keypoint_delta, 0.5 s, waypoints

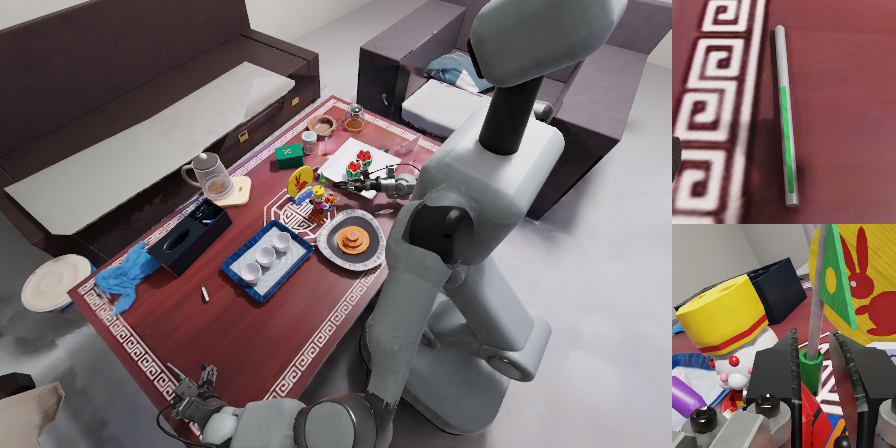R -6 906 808, -100 0 -3, -3 41 91, 17. L -443 983 99, -65 64 41, 53 0 85, 96. Camera 1035, 0 83 56, 100 0 0

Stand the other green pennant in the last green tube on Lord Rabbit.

R501500499499498498500502506 L496505500495500491505499505
